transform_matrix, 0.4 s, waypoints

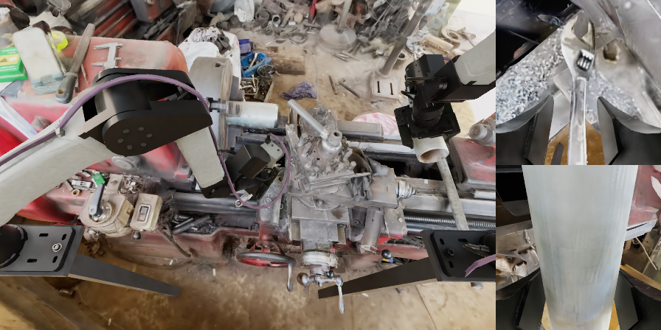R 323 -478 -118, 27 -52 -81, -8 -85 52, 66. L 258 -29 -240, 53 -51 -68, -71 -71 -2, 48. Camera -84 7 412, 52 0 -85, 1 -100 0
right matrix: 0.960 -0.075 0.270 0.323 0.081 -0.848 -0.524 -0.478 0.269 0.525 -0.808 -0.118; gripper: 0.066
left matrix: 0.469 -0.709 0.527 0.258 -0.487 -0.705 -0.515 -0.029 0.736 -0.016 -0.676 -0.240; gripper: 0.048

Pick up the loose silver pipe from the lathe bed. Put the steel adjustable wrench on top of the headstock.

right matrix: 0.952 -0.094 0.291 0.330 0.078 -0.847 -0.526 -0.477 0.296 0.524 -0.799 -0.115; gripper: 0.025
left matrix: 0.457 -0.723 0.519 0.259 -0.489 -0.691 -0.533 -0.029 0.743 -0.010 -0.669 -0.253; gripper: 0.050
